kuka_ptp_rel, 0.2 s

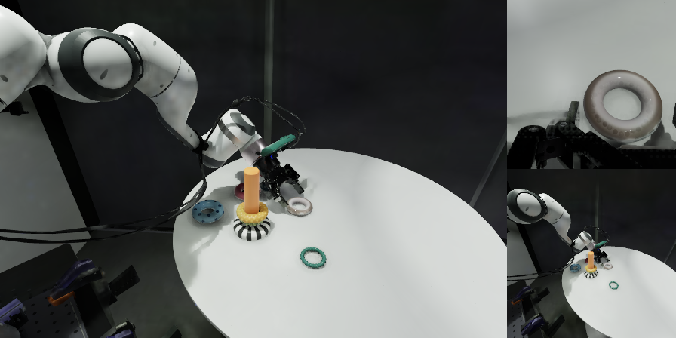R joints 12 60 -9 -75 -53 121 -54, 735 -90 27, 9 -76 -64, -99 -12 0, 87. Camera 193 -485 512, 60 64 -49, 72 -69 -2

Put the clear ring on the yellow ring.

PTP_REL {A1 -0.41, A2 0.73, A3 -0.31, A4 0.33, A5 -0.08, A6 0.70, A7 -0.03}
GRIP(87.6)
